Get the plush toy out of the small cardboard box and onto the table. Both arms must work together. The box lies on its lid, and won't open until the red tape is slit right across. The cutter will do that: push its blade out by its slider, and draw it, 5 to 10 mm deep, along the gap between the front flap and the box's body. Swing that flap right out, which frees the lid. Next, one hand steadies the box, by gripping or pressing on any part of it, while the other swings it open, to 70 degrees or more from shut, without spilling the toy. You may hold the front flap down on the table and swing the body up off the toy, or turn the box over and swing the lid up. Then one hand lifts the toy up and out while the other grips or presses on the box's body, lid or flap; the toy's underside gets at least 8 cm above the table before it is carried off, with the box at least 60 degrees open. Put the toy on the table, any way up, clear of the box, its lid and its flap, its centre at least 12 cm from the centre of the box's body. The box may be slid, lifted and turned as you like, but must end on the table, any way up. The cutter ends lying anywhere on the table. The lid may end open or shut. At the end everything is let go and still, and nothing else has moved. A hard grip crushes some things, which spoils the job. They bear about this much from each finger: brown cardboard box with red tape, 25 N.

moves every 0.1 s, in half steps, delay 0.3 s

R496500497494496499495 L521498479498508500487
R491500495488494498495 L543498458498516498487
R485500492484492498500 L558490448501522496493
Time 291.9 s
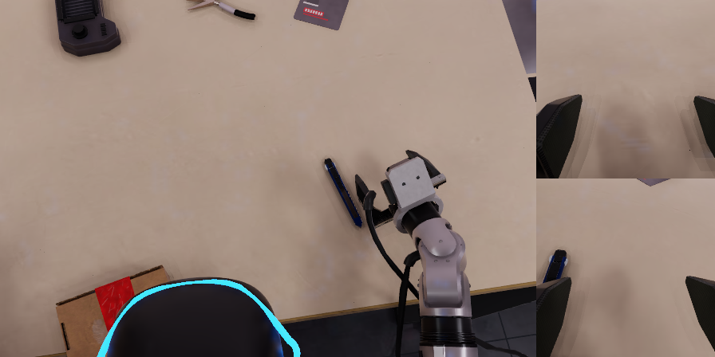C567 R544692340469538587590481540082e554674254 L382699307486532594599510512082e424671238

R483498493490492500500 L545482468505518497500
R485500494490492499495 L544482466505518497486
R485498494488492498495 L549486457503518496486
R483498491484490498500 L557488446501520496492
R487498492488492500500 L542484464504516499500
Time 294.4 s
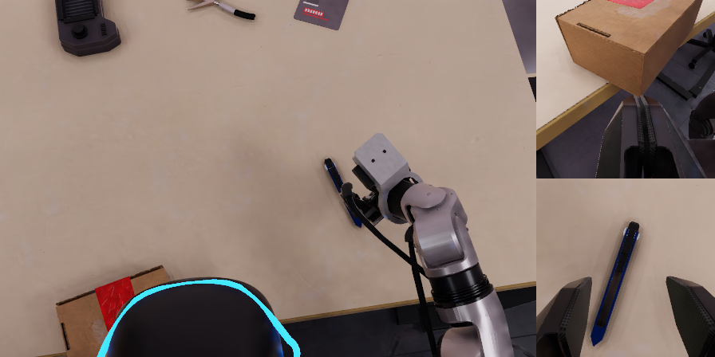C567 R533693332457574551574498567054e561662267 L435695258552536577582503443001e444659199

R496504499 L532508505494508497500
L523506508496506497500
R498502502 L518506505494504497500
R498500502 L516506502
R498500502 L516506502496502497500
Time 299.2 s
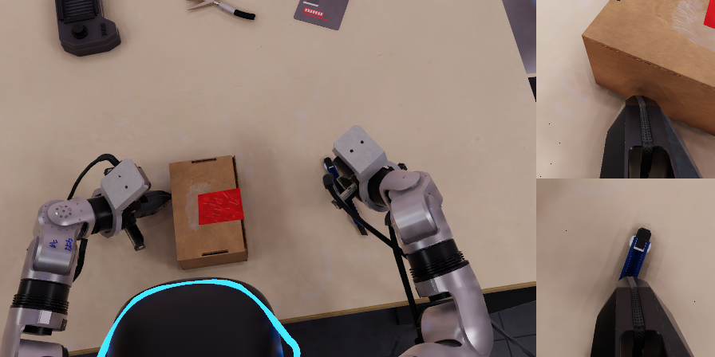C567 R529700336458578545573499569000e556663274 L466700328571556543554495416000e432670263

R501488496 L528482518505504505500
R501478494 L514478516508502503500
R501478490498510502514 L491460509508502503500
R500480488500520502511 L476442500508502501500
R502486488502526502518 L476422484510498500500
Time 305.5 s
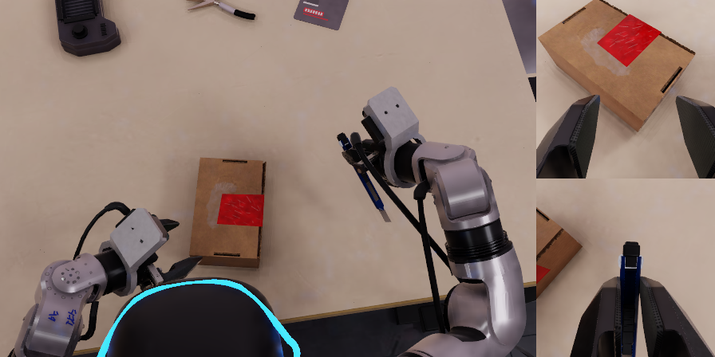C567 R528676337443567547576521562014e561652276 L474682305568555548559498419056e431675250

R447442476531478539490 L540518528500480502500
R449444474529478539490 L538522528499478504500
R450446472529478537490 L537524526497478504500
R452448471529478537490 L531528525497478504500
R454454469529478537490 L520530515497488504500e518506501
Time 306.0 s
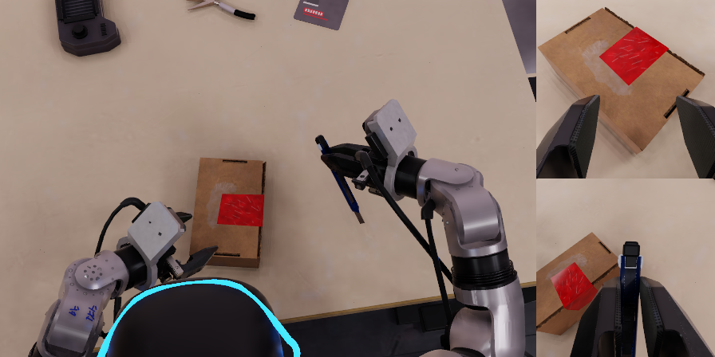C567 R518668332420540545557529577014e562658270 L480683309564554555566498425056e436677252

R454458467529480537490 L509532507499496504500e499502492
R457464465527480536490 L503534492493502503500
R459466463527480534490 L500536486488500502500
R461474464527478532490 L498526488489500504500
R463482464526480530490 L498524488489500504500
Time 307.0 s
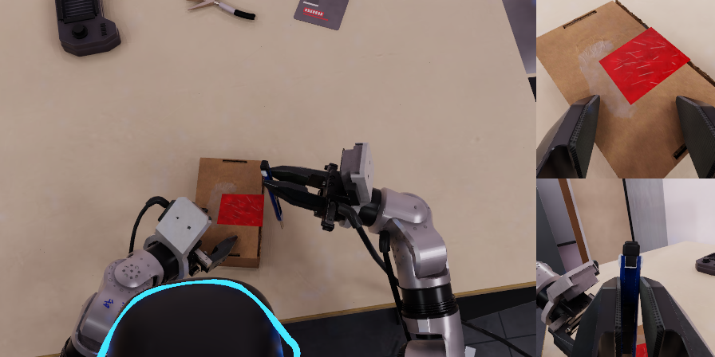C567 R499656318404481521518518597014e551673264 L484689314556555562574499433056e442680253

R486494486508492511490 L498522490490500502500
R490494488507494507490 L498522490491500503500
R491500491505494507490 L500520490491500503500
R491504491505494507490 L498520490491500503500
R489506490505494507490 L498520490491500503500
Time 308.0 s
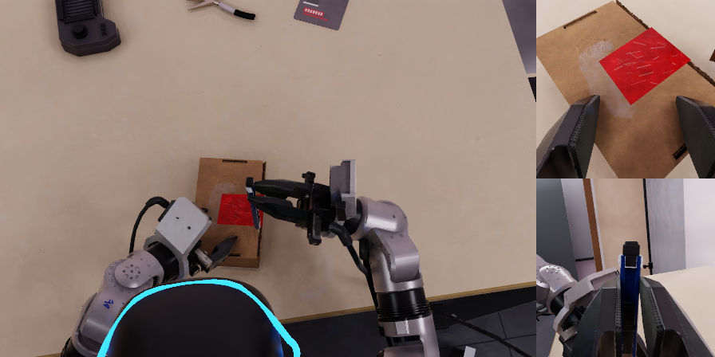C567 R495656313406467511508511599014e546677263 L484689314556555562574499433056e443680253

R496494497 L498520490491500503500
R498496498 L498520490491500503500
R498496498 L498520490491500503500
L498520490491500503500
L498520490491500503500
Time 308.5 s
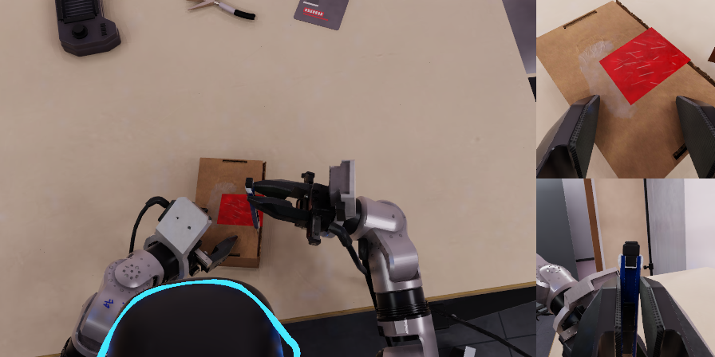C567 R495656313406467510507510599014e545677263 L484689314556555562574499433056e442680253

L498520490491500503500
L498520490491500503500
L496522489491500503500
R502506500 L496520489491500503500
R502512500 L497520491491500503500
R504518503 L495522491490498502500
R504522503 L495520491490498502500
R502522502 L498520490490500502500
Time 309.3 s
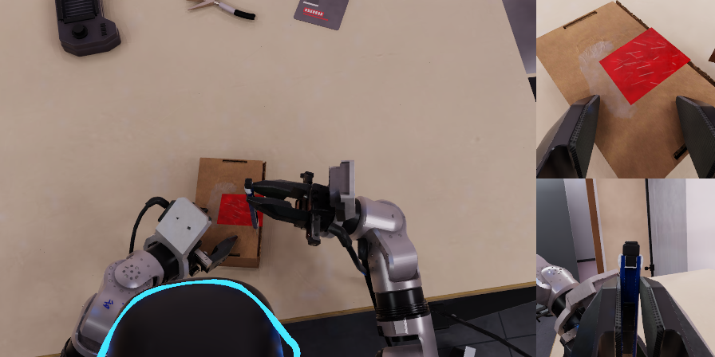C567 R494656313406466510507510599014e545677263 L484689314556555562574500433056e442680253

R502522500 L500522488490500502500
R502520500 L498520490491500503500
R502520500 L498520490491500503500
R500522500 L498520490491500503500
R500520500 L498522490490500502500
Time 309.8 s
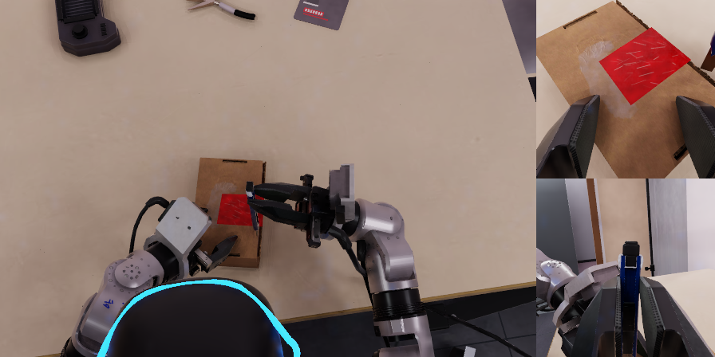C567 R495659313407465509506509599014e544678263 L484689314556555562574500433056e442680253

R502514500 L498522490490500502500
R502514502 L498520490491500503500
R500512502 L498520490491500503500
R500512502 L498520490491500503500
R500512502 L498520490491500503500
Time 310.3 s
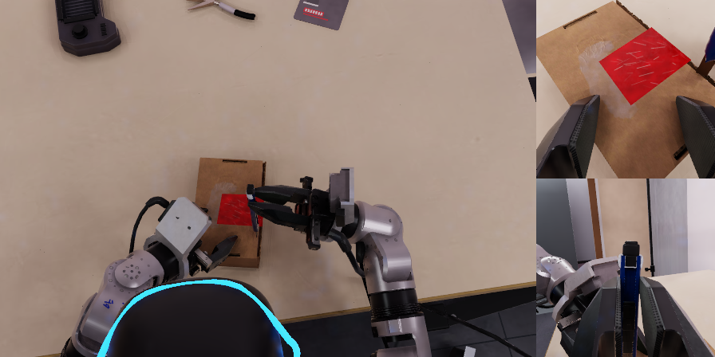C567 R495660313407464509506508599014e544678263 L484689314556555562574500433056e442680253

R502510500 L498520490491500503500
R502508500 L498520490490500502500
R502506500 L496520489490500502500
L496522489490500502500
L498522490491500503500
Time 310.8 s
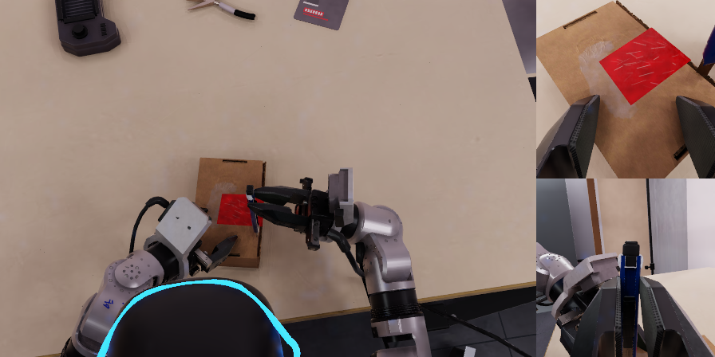C567 R495661313407466509506509599014e544678263 L484689314556555562574500433056e442680253

R500494500 L498520490491500503500
R500494500 L498520490491500503500
R500494500 L498520490490500502500
R500494500 L498522490489500504500
R500496500 L498522490489500504500
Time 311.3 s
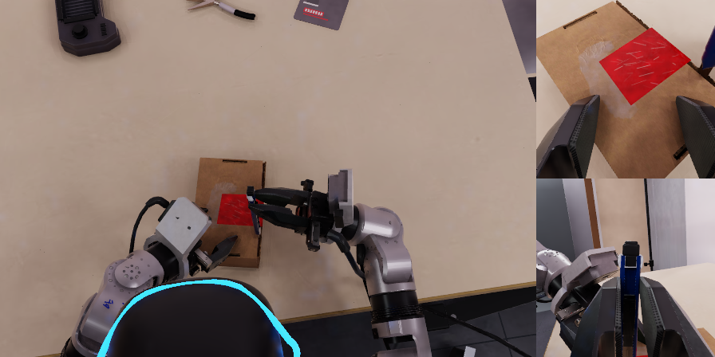C567 R495663313406467510507511599014e544678262 L484689314556555562574500433056e442680253

L498520490491500503500
L498520490491500503500
L498520490491500503500
L496520489491498503500
R500498512 L496520489491498503500
R500498524 L496520489491500503500
R503502535498504500490 L498522490490500502500
R505506535496506499490 L498522490490500502500
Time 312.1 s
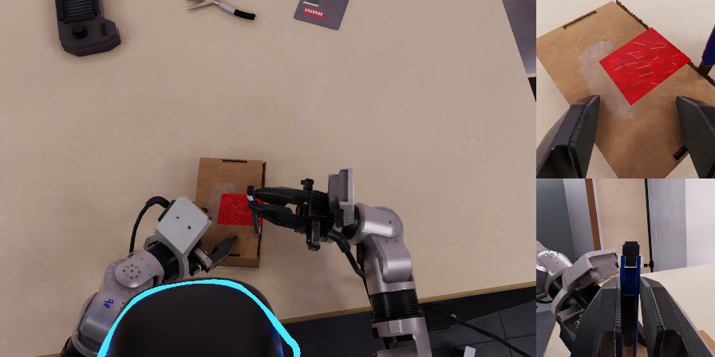C567 R495662313406466510507510599014e543678263 L484689314556555562574500433056e442680253

R505508537498506498490 L496522489490500502500
R505506537 L498520490491500503500
R505508537498506498490 L498520490491500503500
R505508537498506500490 L498520490491500503500
R505506537498506500490 L498520490491500503500
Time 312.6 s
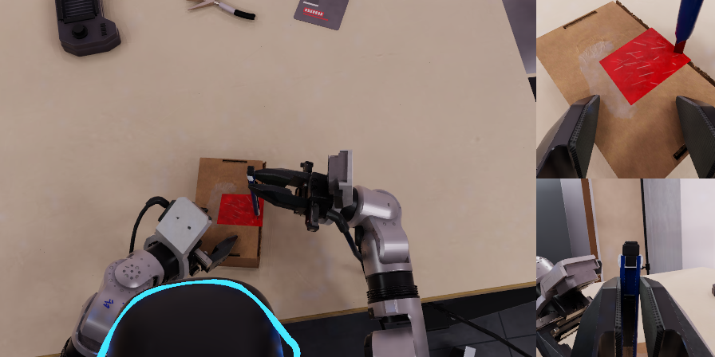C567 R495661320407466511508509599014e542676269 L484689314556555562574500433056e442680253

R503506537e500480528 L498520490491500503500
R503508537498504498490e500480528 L498520490490500502500
R501506535498504500490 L496520489490500502500
R501506522 L498522490490500502500
R500506510 L498522490491500503500
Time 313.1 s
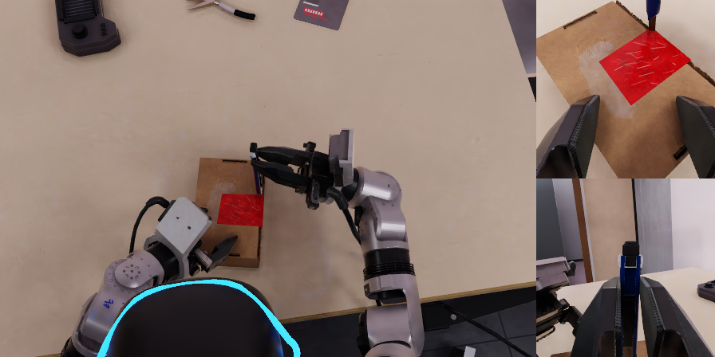C567 R496661328407466514511509599014e540673275 L484689314556555562574500433056e442680253

R508506501 L498520490491500503500
R518504499 L498520490491500503500
R526504500 L498520490490500502500
R532506503 L498520490490500502500
R534510505 L498520490490500502500
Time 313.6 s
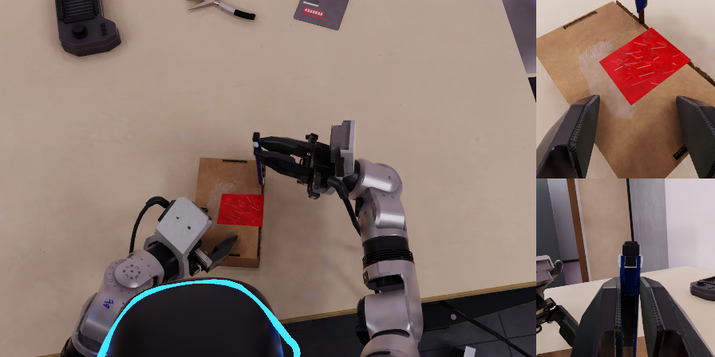C567 R496662331407466515512510599014e540671278 L484689314556555562574500433056e442680253

R532512505 L498520490491500503500
R526498504497504493490 L498520490491500503500
R518484503498504488490e538486490 L498520490491500503500
R517496496496502473490e549482485 L498522490490500502500
R514518490493500465490 L496520489491498503500
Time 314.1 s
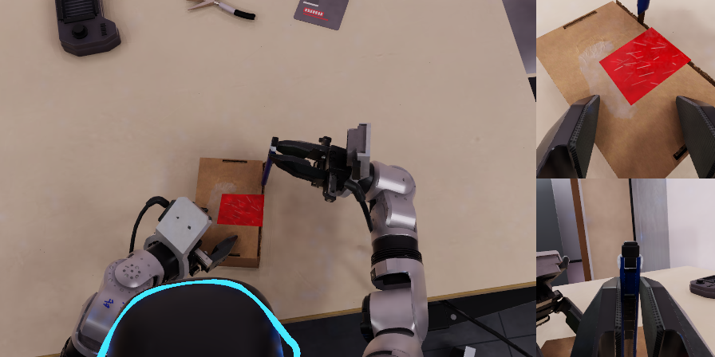C567 R502663331407466514511510599014e542670279 L484689314556555562574500433056e442680253

R512536488490500458490 L496520489491498503500
R514540488493500454490 L495518491491498503500
R516542490493502454490 L495520491491500503500
R518542491493502454490 L496520489490500502500
R520542491493502454490 L495518491491500503500
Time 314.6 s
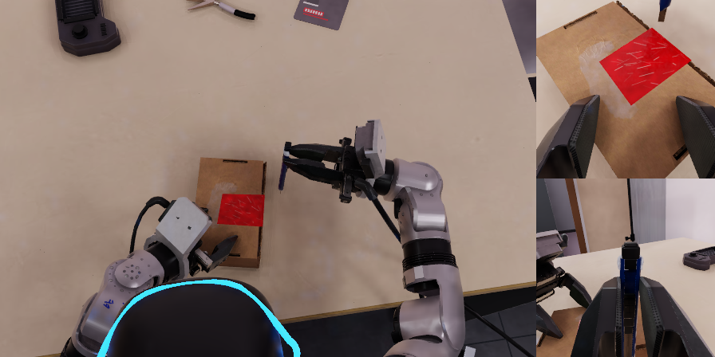C567 R506665329402489516515510598014e551666276 L484689314556555562574500433056e442680253

R522542491493502454490 L495520491491498503500
R524544489493504454490 L498520490491500503500
R528546490493504452490 L496518489491500503500
R530546488493504452490 L495518491491498503500
R532548489493504452490 L495518491491498503500
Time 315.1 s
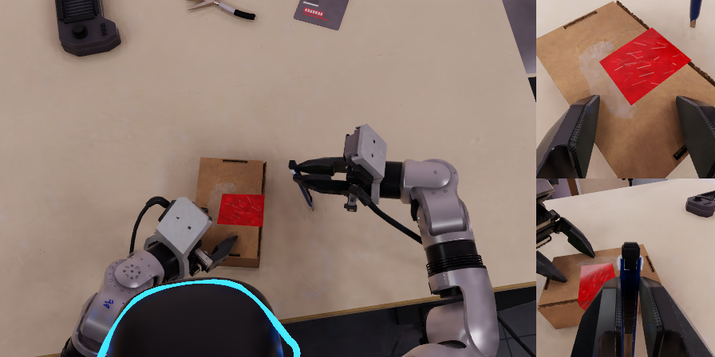C567 R510674327404524515518509598014e558661273 L484689314556555562574500433056e442680253

R532548489493504454490 L495520491491500503500
R534548491493506452490 L496520489491500503500
R536550491493506452490 L496518489491500503500
R536550491493506452490 L495518491491498503500
R538554492493506452490 L495520491491498503500
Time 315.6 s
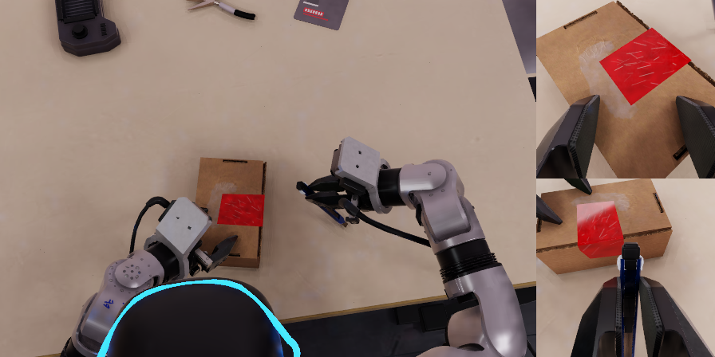C567 R515684323418555513520507598014e562656272 L484689314556555562574500433056e442680253

R540558492493506450490 L495520491491498503500
R542562492494506448490 L495518491491500503500
R542562492496506449490 L495518491491500503500
R535554495497506463490 L496520489491500503500
R524546500499506478490 L496520489491500503500
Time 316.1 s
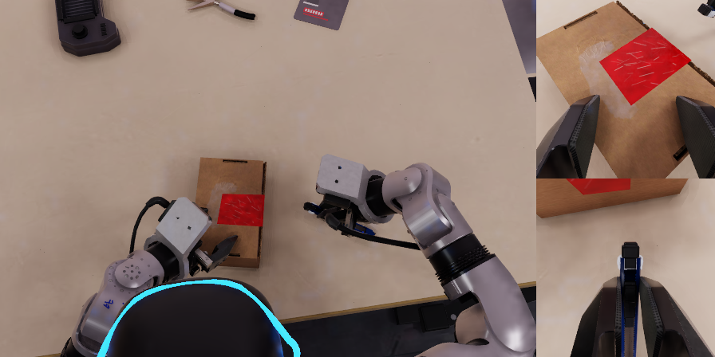C567 R520694320441580510522505597014e563652273 L484689314556555562574500433056e442680253

R516526504500506490522 L495518491491498503500
R515514506501506494522 L495518491490498502500
R515504508503506496516 L495520491489498504500
R515504508503506496500 L498520490491500503500
R515504508503506496500 L498520490491500503500
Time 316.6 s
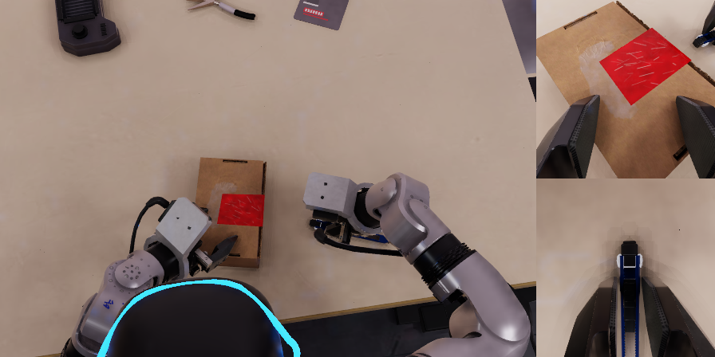C567 R523703317457590507523503597025e561653275 L484689314556555562574500433056e442680253

R515504508503506496500 L495518491491500503500
R515504506501506496500 L495520491491500503500
R493462507501504496516 L495518491491500503500
R473422508500504498516 L495518491491498503500
R445422516502488514511 L496520489491498503500
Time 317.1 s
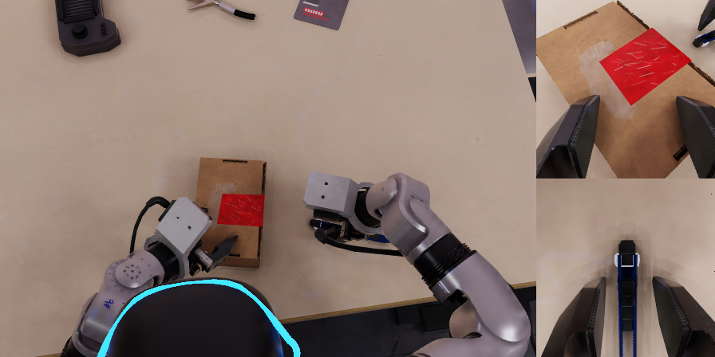C567 R524703318458590509523501597034e561653275 L484689314556555562574500433056e443680253

R437448519502480527500 L496520489491500503500
R457476516503482523500 L495518491491500503500
R463480519505484521500 L495518491491500503500
R461482520505484521500 L495520491491498503500
R456482522507484523500 L496520489491500503500
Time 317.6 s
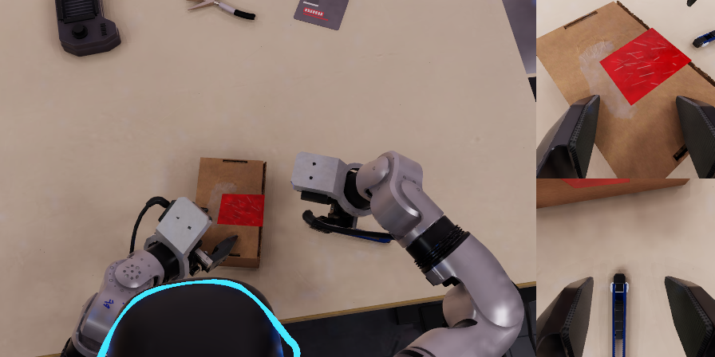C567 R517694321453588507519502598051e559651279 L484689314556555562574500433056e443680253

R465484519505486519500 L495518491491500503500
R478486513504490513500 L495518491491500503500
R480484511505492509500 L495520491491498503500
R479488507505494505500 L496520489491500503500
R477488507503494505500 L495518491491500503500
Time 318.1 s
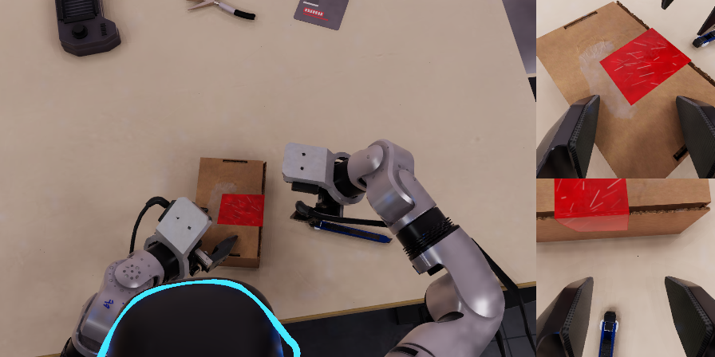C567 R510692324440580503510503599051e555653282 L484689314556555562574500433056e442680253

R477488507503494505500 L495518491491498503500
R479488507503494507500 L495520491491498503500
R481490507503494505500 L496520489491500505500
R485490506503496505500 L496518489491500503500
R489488504 L495518491491498503500
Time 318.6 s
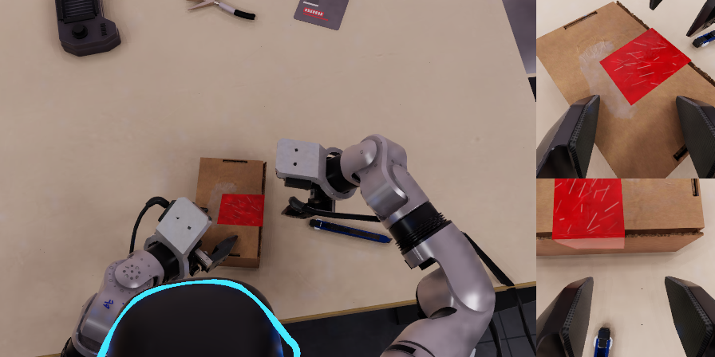C567 R506692325438578502507503600051e554654283 L484689314556555562574500433056e442680253

R491488503 L495520491490498502500
R491488503 L495520491490498502500
R493488503 L496520489491500503500
R491488503 L498520490491500503500
R494490501 L498518490491500503500
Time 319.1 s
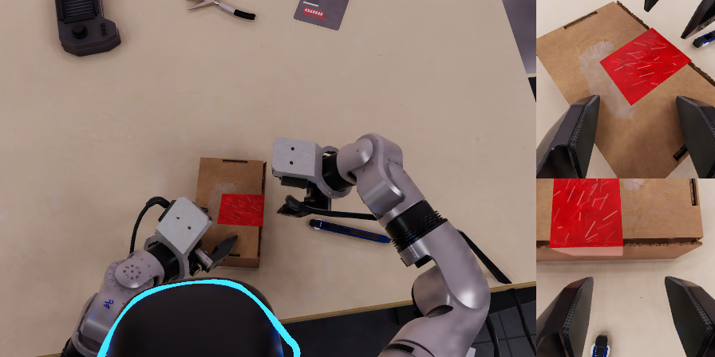C567 R505692326437578502506503600051e553654284 L484689314556555562574500433056e442680253

R496494501 L495518491491500503500
R496494499 L495518491491500503500
L496518489491500503500
L496520489491500503500
L496520489491500503500
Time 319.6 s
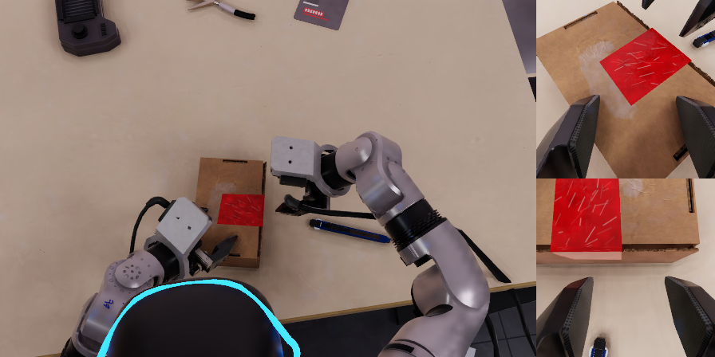C567 R504691326436577502505501600051e552654284 L484689314556555562574500433056e442680253

L495518491491500503500
L495518491490500502500
R517506494500508498492 L496520489490500502500
R532510487500516498492 L498520490491500503500
R543514482500520498485 L498520490491500503500
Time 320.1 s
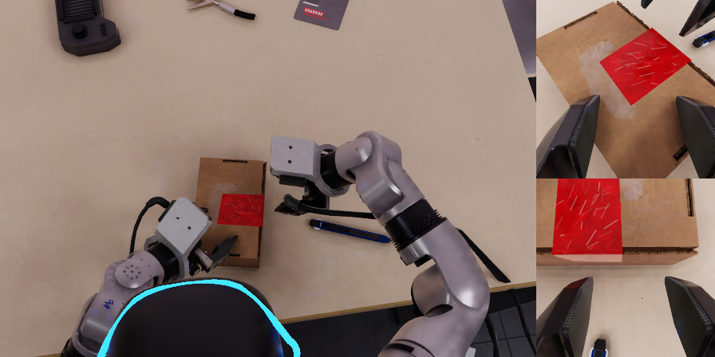C567 R504690326436577502505501600051e553654283 L484689314556555562574500433056e442680253

R541512482500522498488 L498520490491500503500
R541510484500522498483 L495520491491498503500
R541510484500522498488 L495518491491498503500
R543510484500522498482 L495518491491498503500
R543510482500522498488 L496518489491500503500
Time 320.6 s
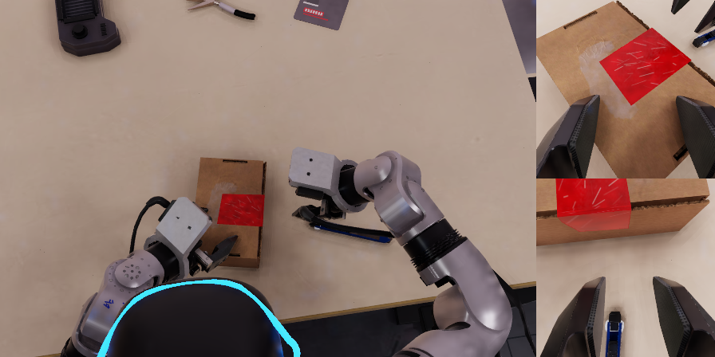C567 R512693323438578509517502599031e558654277 L484689314556555562574500433056e442680253

R545510483502522498483 L496518489491500503500
R545510484502522498488 L496518489491500503500
R529510492502514500500 L495520491491498503500
R512512498502508500500 L495520491491498503500
R504514501 L495520491491498503500
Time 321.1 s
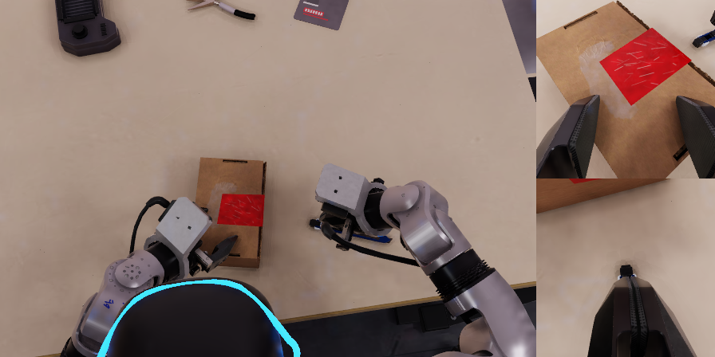C567 R521696318442579519533502594001e564654269 L484689314556555562574500433056e442680253

R506520499 L496518489491500503500
R507522497 L496518489491500503500
R509526495 L495518491491500503500
R510534485491502495500 L495520491490500502500
R515544478485504492500 L496520489491500503500
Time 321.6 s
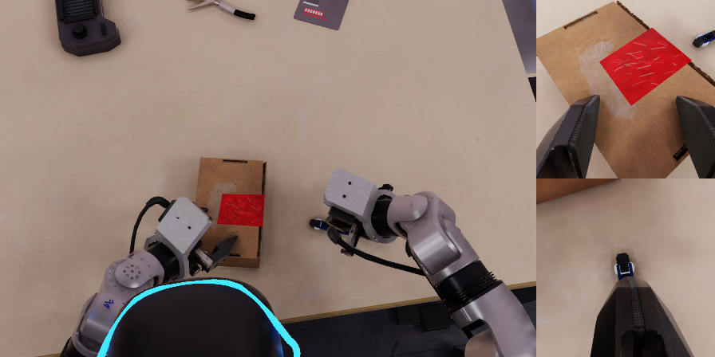C567 R523697318442578523538501593000e565655266 L484689314556555562574500433056e442680253

R521536479487504492500 L496520489491500503500
R525526482491504493500 L498518490491500503500
R531526482491504493500 L496518489491498503500
R537526481491506491500 L495520491491498503500
R539528482491506491500 L495520491491498503500
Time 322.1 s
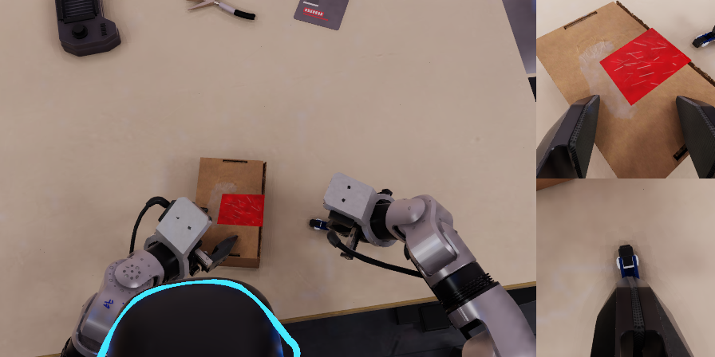C567 R523700317442579521538502593000e565656266 L484689314556555562574500433056e442680253

R541528482489508490500 L495520491490500502500
R543528482489508490500 L495518491491500503500
R545530481489508490500 L496520489490500502500
R537528481489508490500 L496520489491500503500
R531528482489508490500 L498520490491500503500
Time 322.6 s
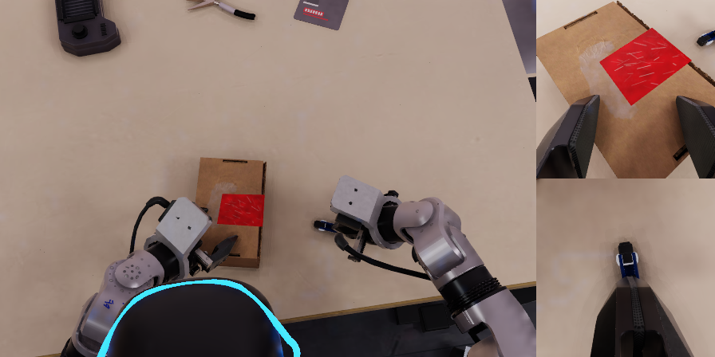C567 R526700317442579522537502593000e566655265 L484689314556555562574500433056e442680253

R515512492495504495500 L498520490491500503500
R502494502502500500500 L495520491491498503500
R502484500 L495518491491498503500
R504476501 L495518491491498503500
R509478497500494500514 L496518489490500502500
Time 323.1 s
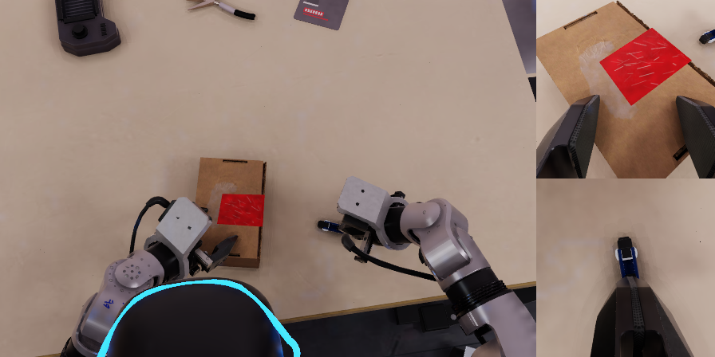C567 R528700316443579522537501593000e566654264 L484689314556555562574500433056e442680253

R515488494498488502511 L496518489491500503500
R519492495500484502518 L498520490491500503500
R523496495500484500511 L498520490491500503500
R525496494500482498516 L495520491491498503500
R525496494500482498511 L495518491491498503500
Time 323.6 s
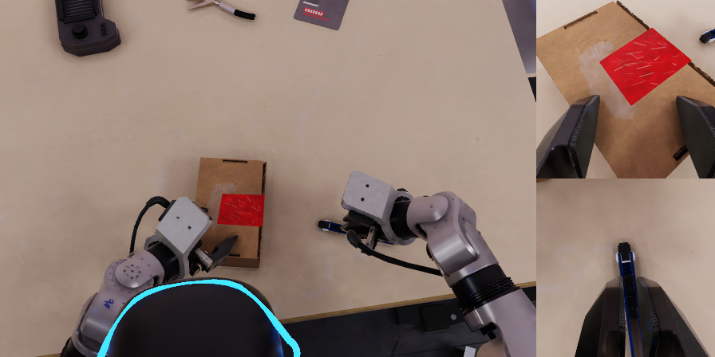C567 R529696317441578520533501594013e567652264 L484689314556555562574500433056e442680253

R519502495498488498506 L495518491491500503500
R513506494496496497500 L496518489491500503500
R509508495 L496520489491500503500
R509510495 L495518491491500503500
R509510495 L495518491491498503500
